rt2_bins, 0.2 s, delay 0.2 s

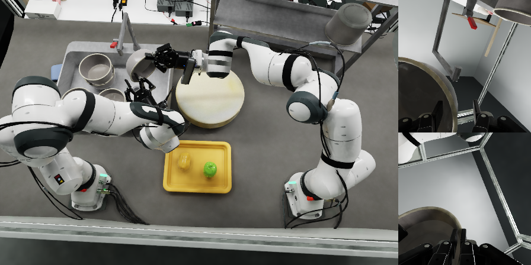R 428 222 421, -17 92 35, 36 -27 89, 10. L 383 305 327, 81 56 20, -48 81 -33, 47. Camera -190 7 1220, 35 0 -94, 4 -100 1

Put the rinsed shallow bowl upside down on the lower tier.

0 145 127 128 128 127 128 254 117 123 125 129 127 128 123
